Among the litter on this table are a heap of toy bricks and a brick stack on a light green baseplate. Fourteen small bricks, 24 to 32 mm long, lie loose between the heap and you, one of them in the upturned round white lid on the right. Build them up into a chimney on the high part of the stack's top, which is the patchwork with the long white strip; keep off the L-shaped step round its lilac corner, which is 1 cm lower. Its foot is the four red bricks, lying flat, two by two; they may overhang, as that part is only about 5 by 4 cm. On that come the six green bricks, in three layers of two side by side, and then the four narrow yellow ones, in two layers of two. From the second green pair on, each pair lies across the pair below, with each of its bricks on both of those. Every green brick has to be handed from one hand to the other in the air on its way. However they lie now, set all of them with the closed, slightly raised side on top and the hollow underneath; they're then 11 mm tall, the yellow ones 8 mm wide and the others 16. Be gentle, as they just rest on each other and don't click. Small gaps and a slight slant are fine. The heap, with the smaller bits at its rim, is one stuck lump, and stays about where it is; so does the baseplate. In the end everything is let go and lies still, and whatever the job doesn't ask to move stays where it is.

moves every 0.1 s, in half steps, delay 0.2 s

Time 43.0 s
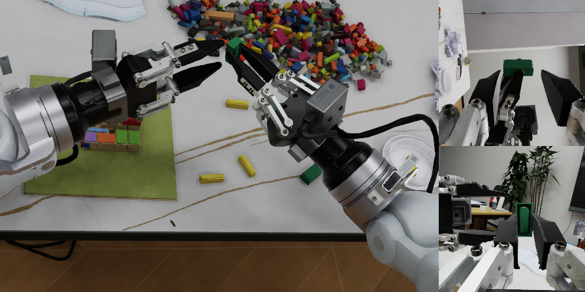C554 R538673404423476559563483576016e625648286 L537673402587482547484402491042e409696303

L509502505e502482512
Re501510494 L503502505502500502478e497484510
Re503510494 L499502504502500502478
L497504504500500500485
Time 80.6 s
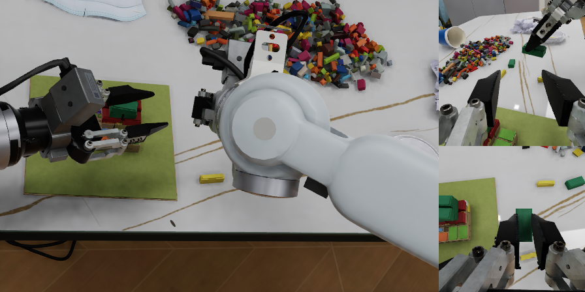C554 R536694397498575566600500502015e615627301 L523691391592516536533515407044e388673303

R475502494502486500490 L502504516501522504500
R480504495500490500490 L504504515502516502500
R490504497 L501504510502508500500
R496502499 L499506510
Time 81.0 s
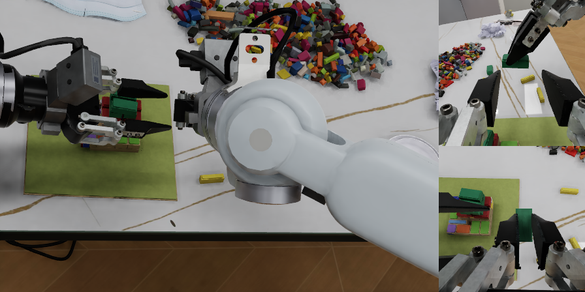C554 R530693397491574567599501513015e615628301 L524692392597518516513517402044e395671308

L497502504
hold
hold
hold
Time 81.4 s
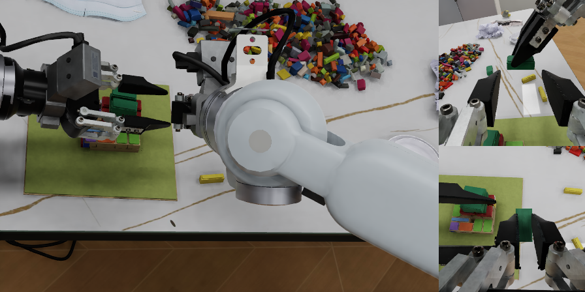C554 R529694397490574566599501514015e615628301 L524692393597518516513517402044e397671310

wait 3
L514502502
L528502504
L530504504
L523506507498498502500
L513506508
L510502503
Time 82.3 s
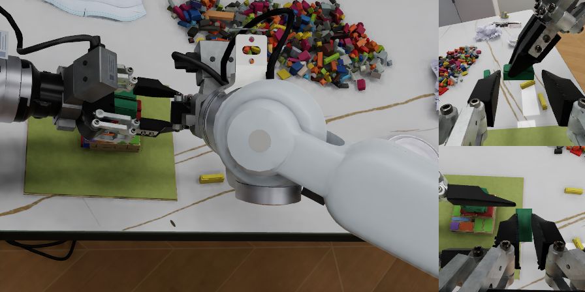C554 R529694397490574566599501514015e615628301 L529693394597518516513517402044e400671311

L504502503500500500477
L500502502500500500477
L500502502500500500484
L500500500500500500491
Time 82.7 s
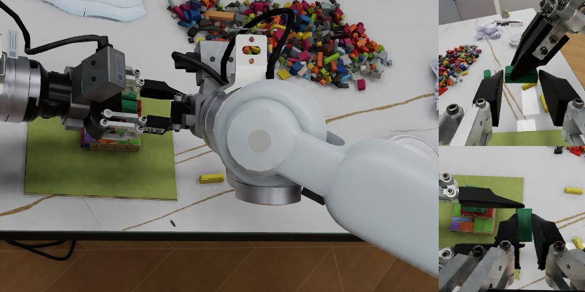C554 R529694397490574566599501514015e615628301 L530693394597518516513517402031e401671312

L500500500500500500491
L500500500500500500491
L500500500
hold
R500500500500500500514
R500500500500500500512
R500500500500500500510
hold
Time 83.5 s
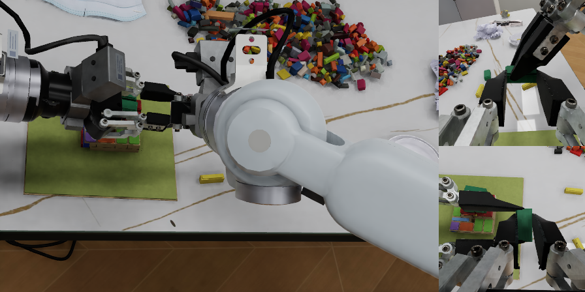C554 R529694397490574567599501514023e615628301 L530693394597518516513517402031e401671312

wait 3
R500498498
R501496496
R502486488
R505478480
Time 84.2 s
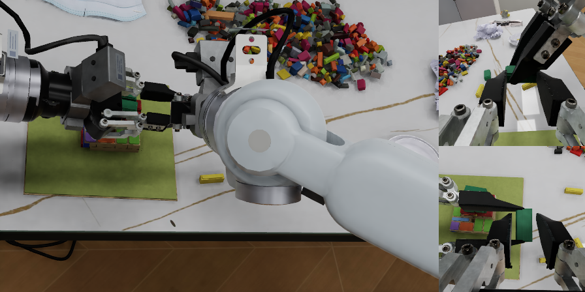C554 R529694396490574566599501514026e616628301 L530693394597518516513517402031e401671312

R522474489500496500500 L492496501
R541476498500494498500 L484492500
R571504528500494500500 L471488508494502499490
R586530550498492500500 L464486513490504499490
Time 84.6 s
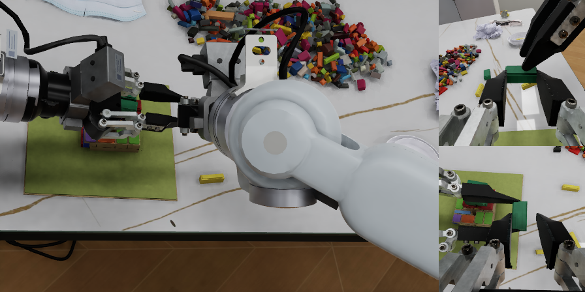C554 R533690394489575565599500517026e618630296 L529693394597519516513517402031e401671312

R603558561496494499519 L453496532490502499490
R600564562496494499519 L450504542488504498490
R597568560494496499514 L453510546488504498490
R593568561494496499500 L457510547490502499490
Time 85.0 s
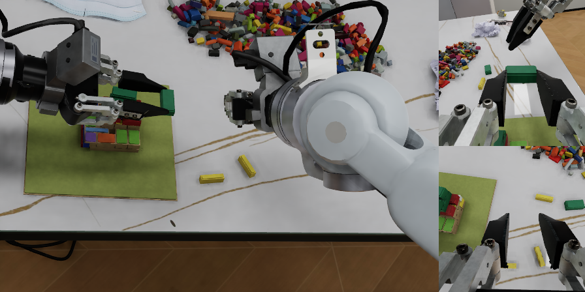C554 R549698405483575564597500525041e622634290 L521693397598519509508509401031e402670313

R580562551496496499500 L464516539490500499490
R567556544496498499500 L471520532492500499490
R540542532498498500500e489486519 L483518520494500499490
R523532523e489482519 L492516513
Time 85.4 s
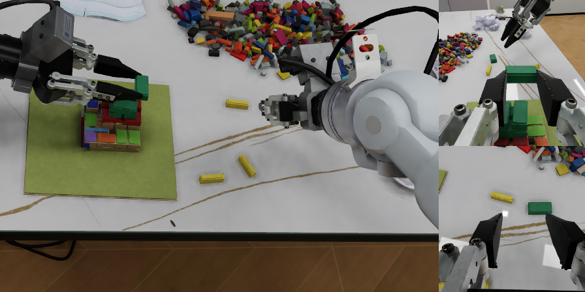C554 R564709415481577561595500530044e622636291 L515695403598519505505502400031e408669315

R513516512 L497510504
R507504505
R502498502
R500496502
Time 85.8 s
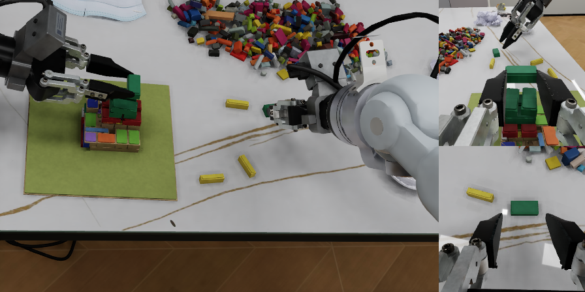C554 R567714418481577561595500530044e621634293 L513698405598519506506500400031e410670316

R502496502
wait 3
R499512506 L502514500500500500507
R496524512 L502530500
R497532510 L500530500
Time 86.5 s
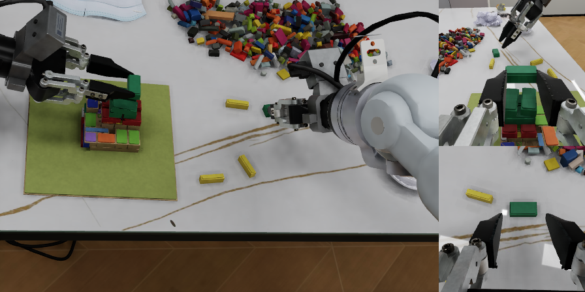C554 R567714419481576562595500530044e621634294 L514698405598518506506501400031e411671316

R499530508 L498518500
R499520504e490486515 L498506502
R500516502e490482511
R502506500498498500477
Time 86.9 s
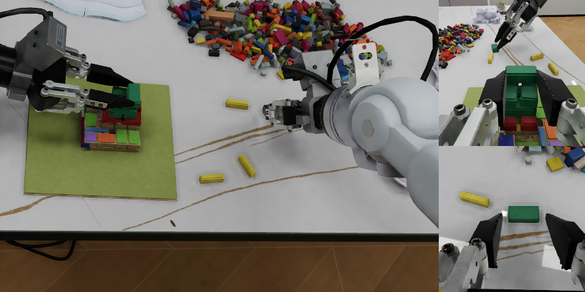C554 R566719421481577561595500530044e619634296 L514702405598518506506500400031e412672316

R502502500498498500477
R502500500500500498483
R500502500500500500492
R500502498500500500492
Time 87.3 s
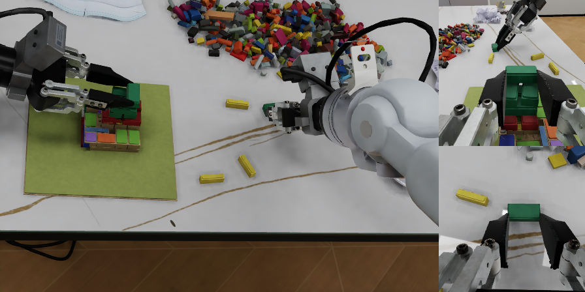C554 R566719421480577561595500530031e618632298 L514702405598518506506500400031e412672316

R500502498500500500492
L500500500500500500514
L500500500500500500508
L500500500500500500505
